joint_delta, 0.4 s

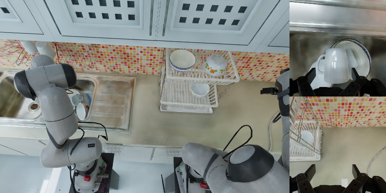R joints -16 -32 -34 -137 5 129 -51, 348 -655 394, 48 -1 -88, -1 -100 0, 88. L joints 13 35 23 -120 -47 143 -21, 466 616 -10, 13 -18 -97, 99 8 12, 88. Camera -156 -5 1109, 52 1 -85, 5 -100 2

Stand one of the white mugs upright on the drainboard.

L511502495509495478486500
